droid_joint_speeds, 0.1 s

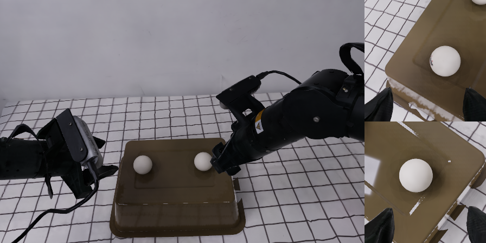R joints 40 85 -64 0 44 0, 282 -56 173, 33 31 -89, 64 -76 -3, 57. L joints 3 67 -38 -56 46 99, 277 179 177, 48 -53 -70, -84 -51 -19, 57. Camera 10 16 551, 69 3 -73, 0 -100 -4

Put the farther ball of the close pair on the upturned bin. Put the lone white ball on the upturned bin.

[-0.09, -0.25, 0.20, 0.00, -0.01, 0.03, 0.42, 0.26, -0.24, 0.15, -0.04, 0.05, 0.06, 0.42]
